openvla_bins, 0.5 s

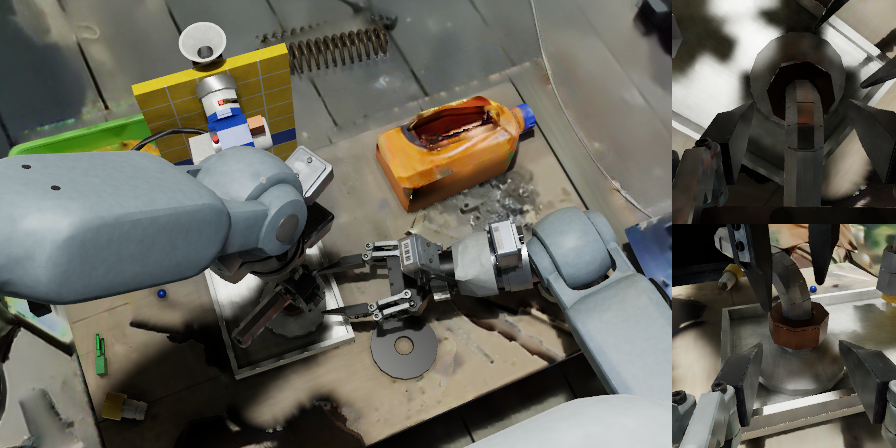R -9 83 969, -96 18 20, -10 -92 37, 52. L -58 79 943, 6 33 94, 80 55 -24, 60. Camera 984, 0 -38 -92

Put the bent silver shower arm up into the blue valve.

128 128 128 128 128 128 131 127 123 113 128 128 128 153
